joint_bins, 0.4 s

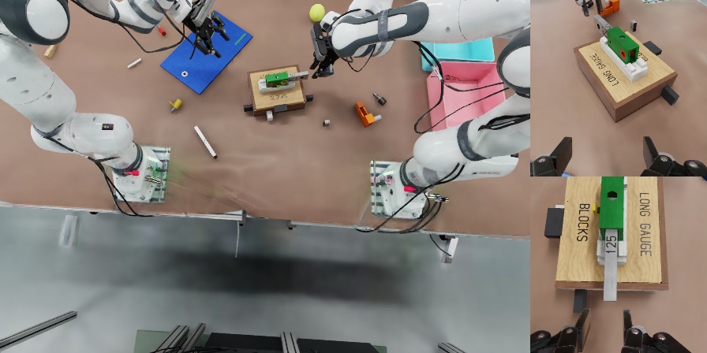R joints -4 7 44 -138 24 150 -85, 380 -149 134, -8 33 -94, 97 24 0, 34. L joints 4 11 -25 -129 -52 129 125, 439 204 161, -21 -65 -73, -95 31 0, 73. Camera -246 9 1035, 22 1 -98, 6 -100 0

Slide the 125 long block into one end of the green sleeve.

146 138 122 141 72 122 187 103 128 128 128 128 128 128 128 222
